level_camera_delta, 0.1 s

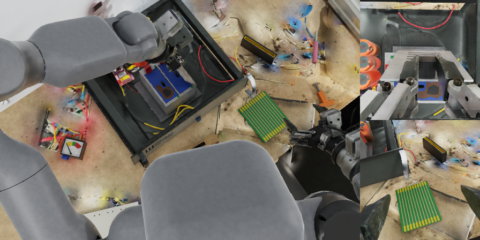R 312 1116 352, -37 59 72, 90 3 44, 88. L 1 1088 486, 33 91 24, 59 0 -81, 20. Camera 1293, 0 96 28, 100 0 0

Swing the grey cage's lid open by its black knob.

L507498505499500501490
